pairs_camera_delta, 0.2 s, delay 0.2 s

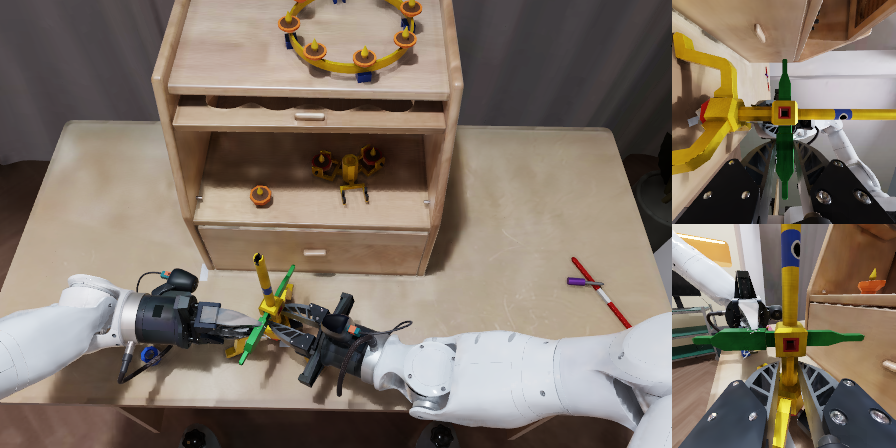R -98 143 812, -90 -25 36, 41 -78 47, 19. L -123 153 762, 100 6 -3, 1 -53 -85, 20. Camera 861, 0 -52 -85

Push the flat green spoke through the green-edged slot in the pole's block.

R: rotation rx=+0.0 ry=-0.1 rz=-0.1 grip=-1 | L: position x=+4 y=-9 z=+5 rotation rx=+0.1 ry=+0.0 rz=-0.1 grip=-20
